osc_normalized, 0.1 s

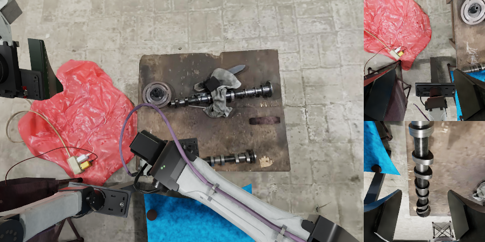R 162 15 82, 2 0 -100, 97 24 2, 70. L 273 355 318, 47 1 -88, -2 -100 -2, 87. Camera 156 8 705, 19 10 -98, 14 -99 -7

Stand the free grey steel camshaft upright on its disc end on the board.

[0.000, 0.003, 0.002, 0.007, -0.004, -0.004, -0.60, 0.000, 0.000, 0.000, 0.000, 0.000, 0.000, -1.00]
